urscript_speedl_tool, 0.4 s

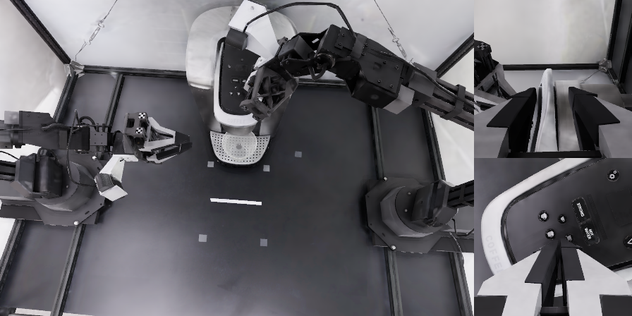R 24 461 320, -53 81 23, 41 1 91, 0. L -103 496 228, 100 2 -3, -2 100 1, 25. Camera 786, 0 93 36, 100 0 0

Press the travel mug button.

speedl(in_tool([-0.002, -0.001, 0.001, 0.00, 0.00, 0.00]), a=5) # right
rq_move(255) # right
speedl(in_tool([0.000, 0.003, 0.000, 0.00, 0.00, 0.00]), a=5) # left
rq_move(155) # left
